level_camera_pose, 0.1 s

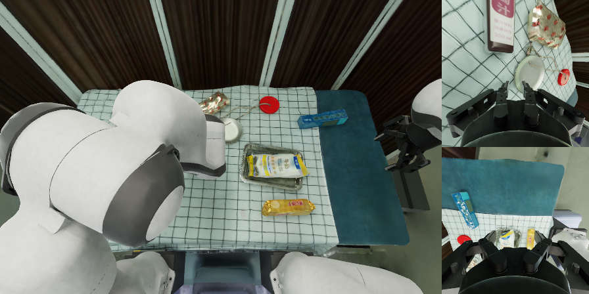R 466 590 251, -17 99 -1, 2 -1 -100, 85. L -35 809 405, 34 86 37, 60 -50 62, 29. Camera 865, -1 91 42, 100 1 0
R616647313483599499502499400085 L491702351534586537560450562029

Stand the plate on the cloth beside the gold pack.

L493709355534586537560450562029
